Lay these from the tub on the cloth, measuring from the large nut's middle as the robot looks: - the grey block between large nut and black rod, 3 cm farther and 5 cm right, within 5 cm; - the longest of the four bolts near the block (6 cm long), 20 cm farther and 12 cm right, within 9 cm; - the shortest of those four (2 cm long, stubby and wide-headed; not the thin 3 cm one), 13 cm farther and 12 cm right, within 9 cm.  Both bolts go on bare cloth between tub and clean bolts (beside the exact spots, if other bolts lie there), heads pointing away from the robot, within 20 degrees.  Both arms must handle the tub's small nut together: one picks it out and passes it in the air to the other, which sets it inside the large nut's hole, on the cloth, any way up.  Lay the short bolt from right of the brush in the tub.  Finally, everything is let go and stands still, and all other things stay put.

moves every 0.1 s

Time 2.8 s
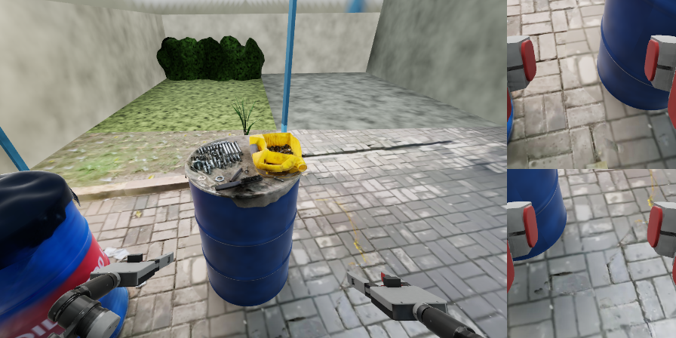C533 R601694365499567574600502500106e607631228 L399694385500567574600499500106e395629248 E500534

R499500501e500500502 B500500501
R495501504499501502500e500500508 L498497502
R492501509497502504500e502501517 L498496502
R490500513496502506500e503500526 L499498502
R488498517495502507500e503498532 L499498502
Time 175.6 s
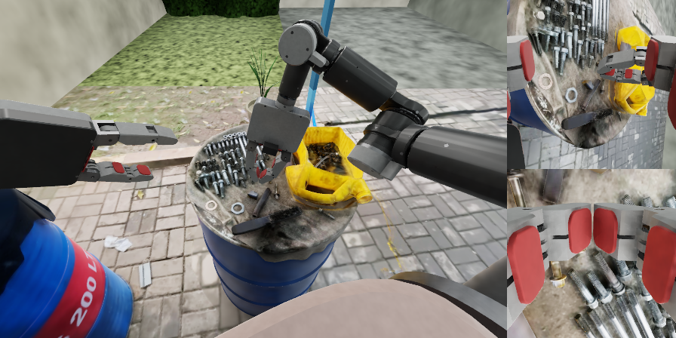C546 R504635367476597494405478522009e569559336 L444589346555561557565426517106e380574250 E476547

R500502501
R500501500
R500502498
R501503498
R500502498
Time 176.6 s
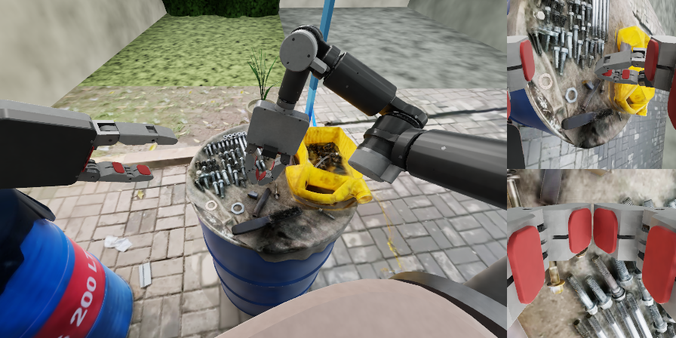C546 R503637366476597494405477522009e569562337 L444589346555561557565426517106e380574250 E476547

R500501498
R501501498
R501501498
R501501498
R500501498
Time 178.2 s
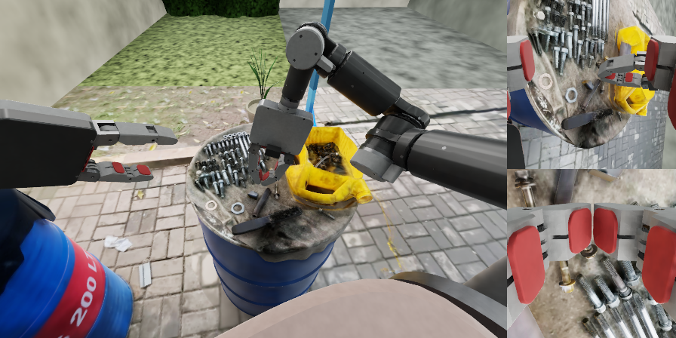C546 R506636365477597494405479522009e571562337 L444589346555561557565426517106e380574250 E476547

R499499503
R499499503
R499500502
R500500502
R500499502
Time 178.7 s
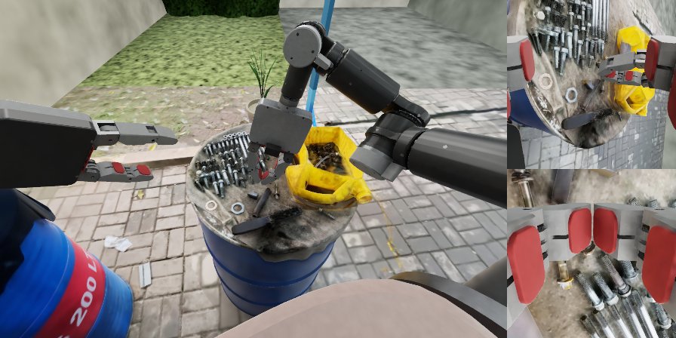C546 R506636366477597494405479522009e570561337 L444589346555561557565426517106e380574250 E476547

R499499503
R499500503
R500500502
R499499502
R499499502
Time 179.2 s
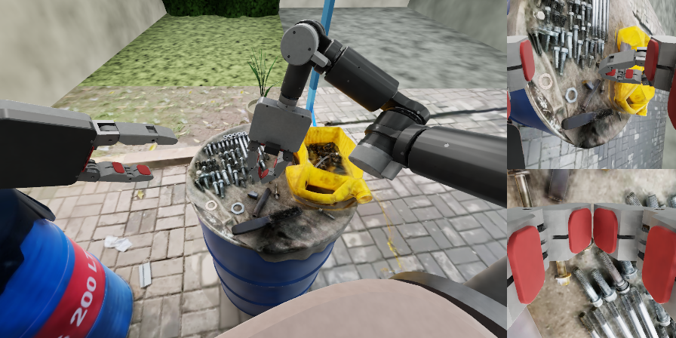C546 R505636368477597494405479522009e569559337 L444589346555561557565426517106e380574250 E476547

R499499502
R500500502
hold
hold
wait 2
R499501501
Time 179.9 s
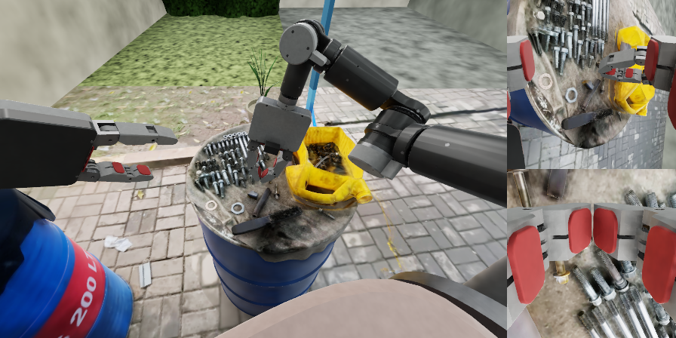C546 R505636368477597494405478522009e569559337 L444589346555561557565426517106e380574250 E476547

R498503502
R497503502
R499501501
R500501499
R500502498
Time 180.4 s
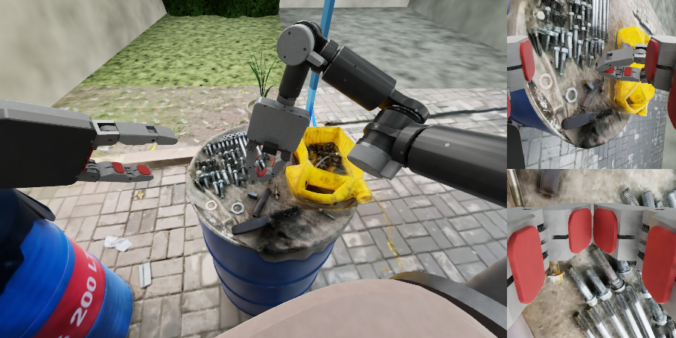C546 R504636369476597494405478522009e568558336 L444589346555561557565426517106e380574250 E476547

R500502498
R500502499
R500502499
R501501498
R501501498
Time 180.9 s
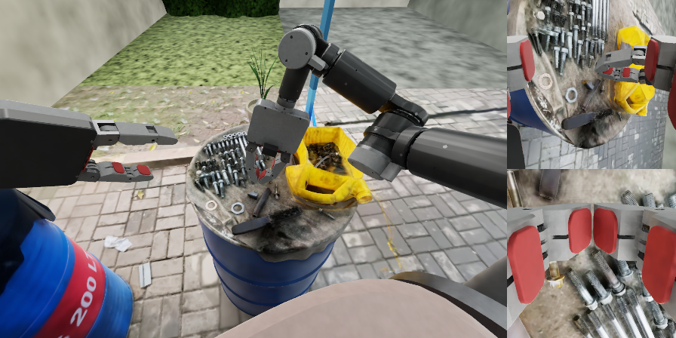C546 R504637368476597494405477522009e569560336 L444589346555561557565426517106e380574250 E476547

R500501498
R500501498
R500501498
R501501498
R501501498
